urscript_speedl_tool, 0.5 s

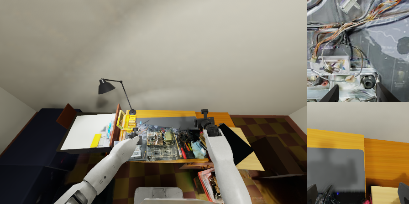R 377 737 429, 13 63 76, 98 -19 -1, 89. L -137 925 322, -2 96 26, 100 0 10, 41. Base. Camera 966, 0 77 63, 100 0 0

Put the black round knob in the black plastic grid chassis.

speedl(in_tool([0.000, 0.000, 0.000, 0.00, 0.00, 0.00]), a=5) # right
rq_move(2) # right
speedl(in_tool([-0.009, 0.000, 0.016, 0.01, 0.00, 0.01]), a=5) # left
rq_move(154) # left
set_base([0.000, 0.000, 0.000])
